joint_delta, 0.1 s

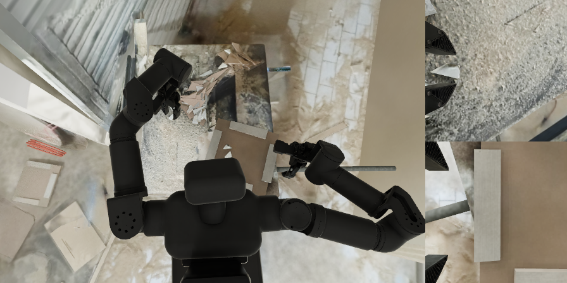R joints 82 -73 -64 -153 -18 59 52, 237 -331 38, 5 16 -98, 95 -30 0, 108. L joints -105 8 -126 -48 -67 -84 9, 474 191 55, -19 11 -98, 53 85 -1, 44. Camera -17 -7 1164, 30 0 -95, -2 -100 -1

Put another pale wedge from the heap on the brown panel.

L502498498501498502501501
